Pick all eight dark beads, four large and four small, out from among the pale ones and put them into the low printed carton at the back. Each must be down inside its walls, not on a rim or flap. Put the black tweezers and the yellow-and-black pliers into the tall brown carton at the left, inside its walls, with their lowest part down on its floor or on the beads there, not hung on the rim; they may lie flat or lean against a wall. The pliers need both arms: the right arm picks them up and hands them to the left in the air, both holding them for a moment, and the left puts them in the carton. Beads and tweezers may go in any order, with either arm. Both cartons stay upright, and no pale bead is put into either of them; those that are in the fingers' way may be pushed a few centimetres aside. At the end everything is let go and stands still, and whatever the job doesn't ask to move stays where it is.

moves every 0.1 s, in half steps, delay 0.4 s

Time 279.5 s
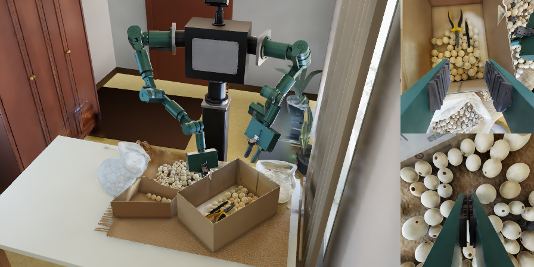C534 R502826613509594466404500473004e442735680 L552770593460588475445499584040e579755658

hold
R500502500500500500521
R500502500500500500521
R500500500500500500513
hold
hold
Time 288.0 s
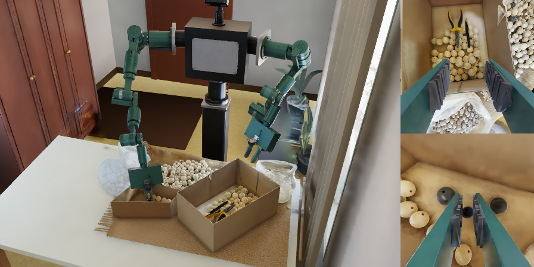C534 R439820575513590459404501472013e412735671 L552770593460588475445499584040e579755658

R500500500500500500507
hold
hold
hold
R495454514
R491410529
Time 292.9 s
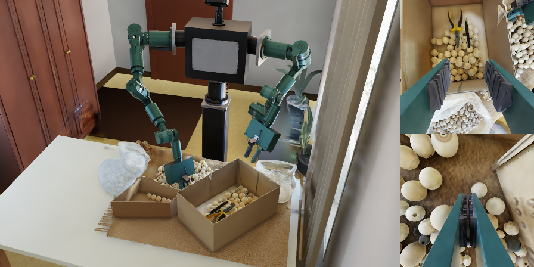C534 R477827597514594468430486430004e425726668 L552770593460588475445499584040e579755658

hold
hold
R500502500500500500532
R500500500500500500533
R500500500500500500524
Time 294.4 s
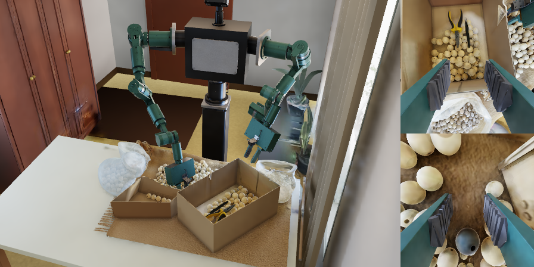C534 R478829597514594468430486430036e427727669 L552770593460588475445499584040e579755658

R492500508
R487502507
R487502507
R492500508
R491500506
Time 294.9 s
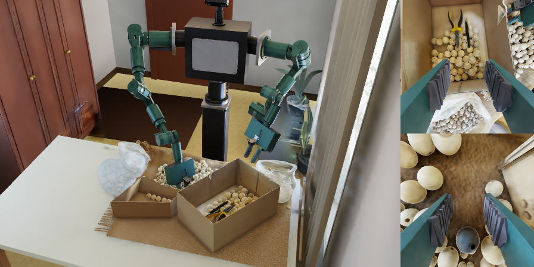C534 R477829597514593468430486430036e426727669 L552770593460588475445499584040e579755658

R491502504
R493502504
R493500506
R495500503
R494500501
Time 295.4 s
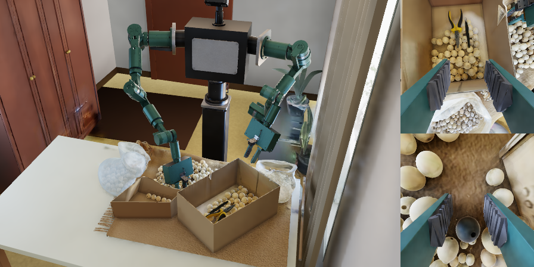C534 R475829599514594468430486430036e420729669 L552770593460588475445499584040e579755658

R495500503
R495500503
R495500503
R496500501
R496500501
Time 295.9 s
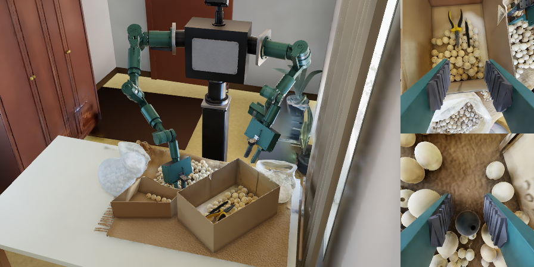C534 R474829601514594468430487430036e418729669 L552770593460588475445499584040e579755658

R496500501
R496500501
R497500503
R497500503
R494500501
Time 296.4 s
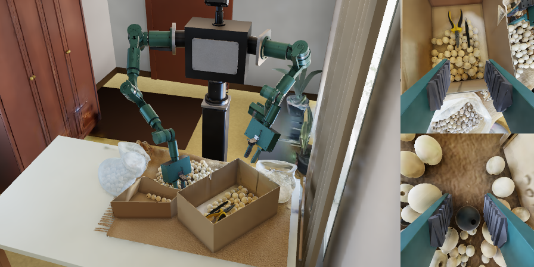C534 R473829602514594468430486430036e415730669 L552770593460588475445499584040e579755658

R494500501
R496500501
hold
hold
hold
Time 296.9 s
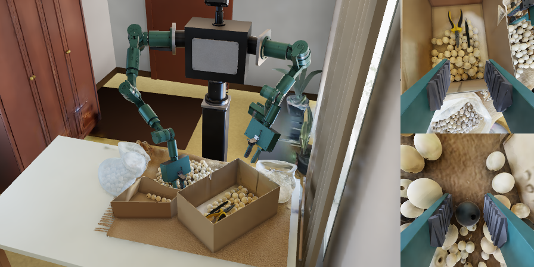C534 R472829603514594468430486430036e414730669 L552770593460588475445499584040e579755658

hold
R500500500500500500465
R500500500500500500465
R500500500500500500474
R500500498500500500474
R500500500500500500474
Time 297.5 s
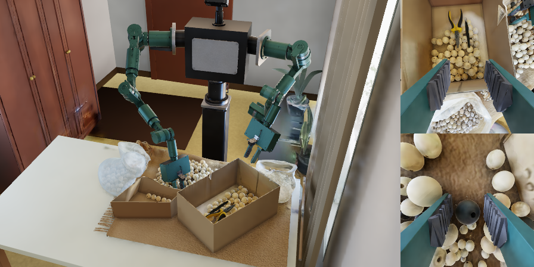C534 R472829603514594468430486430036e413730670 L552770593460588475445499584040e579755658

R500482500
R500464500
R498432499
R498408499
R483404490500506500490
R467410483500512498490
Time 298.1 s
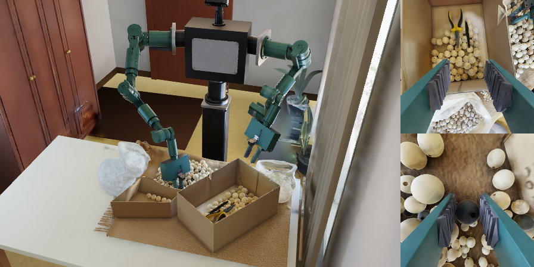C534 R472828603514594468430487430027e412729669 L552770593460588475445499584040e579755658

R442424473499524496490
R423438463499532496490
R414446461499534496490
R416444460499534494490
R414444461499536494490
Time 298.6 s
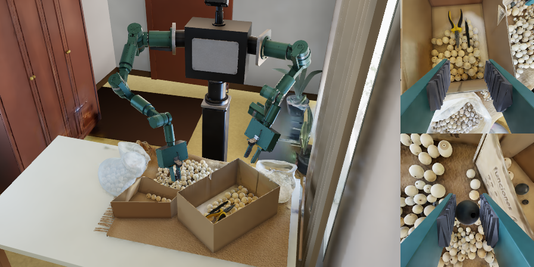C534 R467806601513594467425488435027e401719665 L552770593460588475445499584040e579755658

R417444462499536494490
R417444462499534494490
R416444460499534494490
R416444460499534494490
R417444462499536494490
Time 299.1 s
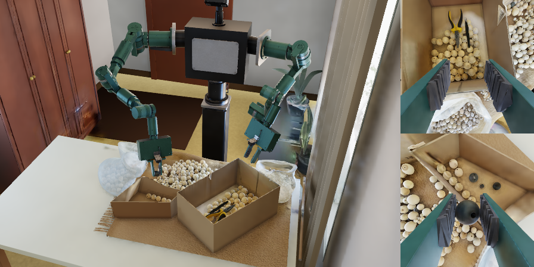C534 R445791591506593463408491463027e389711664 L552770593460588475445499584040e579755658

R452468479499520496490
R486492493
hold
hold
hold
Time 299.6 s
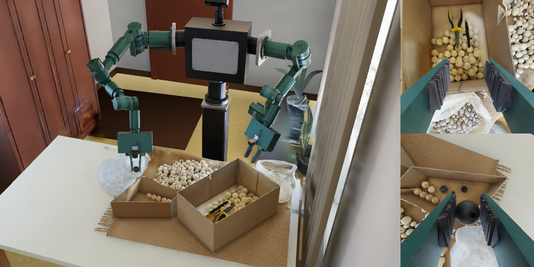C534 R424777582499592461400496492027e381704664 L552770593460588475445499584040e579755658

R501504496e504502499
R505518485500500498490e514510497
R507536470499500494490e526520496
R507556461499500494490e538528495
R505574462497502497490e548532495
R503588468e552536496
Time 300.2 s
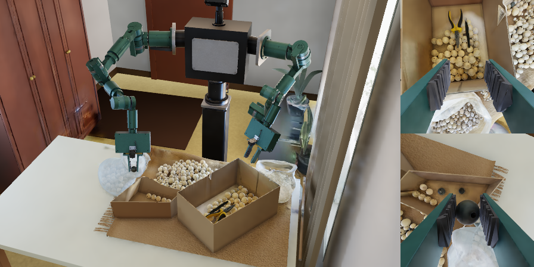C534 R423777580499592461400496493027e382704664 L552770593460588475445499584040e579755658

R497598480e557538499
R494602493e556536501
R491600506502500501490e552532502
R490588517503500503490e548528503
R494568518503500503490e538522503
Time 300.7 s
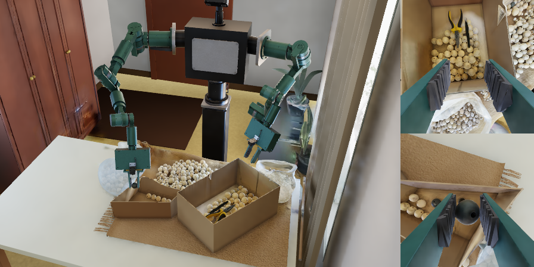C534 R424795571502591459400499494027e392711663 L552770593460588475445499584040e579755658

R495542514e525514502
R501516506e513506501
R500504502
hold
hold
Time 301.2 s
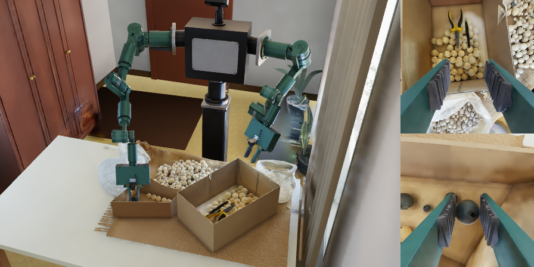C534 R421817573500592461400497493027e403718664 L552770593460588475445499584040e579755658

hold
hold
R500500500500500502514
R500500500500500502514
R500500500500500500511
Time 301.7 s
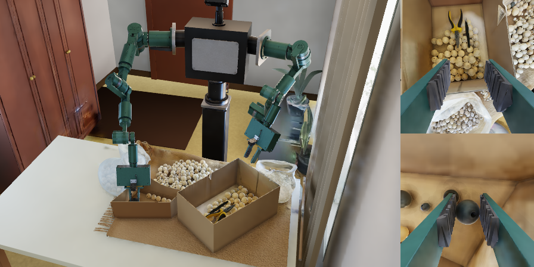C534 R421818574500592461400497493027e404719664 L552770593460588475445499584040e579755658

hold
hold
hold
R501456514
R500410527
R499402539503494503500
